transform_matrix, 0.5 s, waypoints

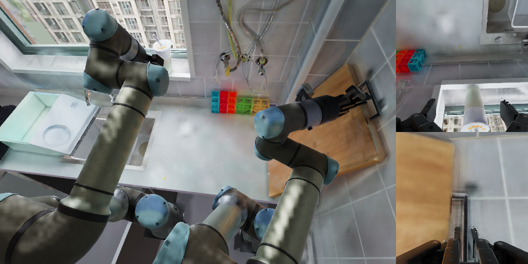R 321 -409 511, 43 -90 -8, 0 -9 100, 16. L 484 281 458, 53 -3 -85, 6 100 0, 87. Camera -118 -33 983, 52 13 -85, 14 -99 -7
right matrix: 0.905 -0.002 0.425 0.321 0.423 -0.092 -0.901 -0.409 0.041 0.996 -0.082 0.511; gripper: 0.016
left matrix: -0.847 0.055 0.528 0.484 0.046 0.998 -0.030 0.281 -0.529 -0.001 -0.849 0.458; gripper: 0.087

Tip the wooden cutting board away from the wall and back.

right matrix: 0.904 -0.002 0.426 0.323 0.425 -0.091 -0.901 -0.414 0.041 0.996 -0.081 0.513; gripper: 0.017
left matrix: -0.847 0.056 0.528 0.485 0.047 0.998 -0.030 0.281 -0.529 0.000 -0.849 0.458; gripper: 0.088
